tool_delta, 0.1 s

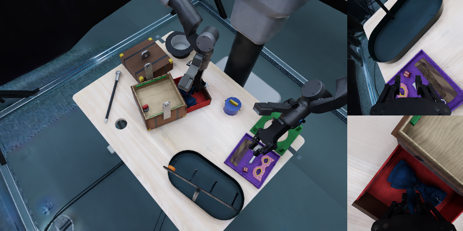R 76 836 529, -17 97 -20, -89 -6 46, 13. L 280 774 253, -60 65 -47, -17 46 87, 27. Camera 879, 0 90 45, 100 0 0

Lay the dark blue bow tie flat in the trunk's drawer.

R501500500500500500515 L494496502498489486501
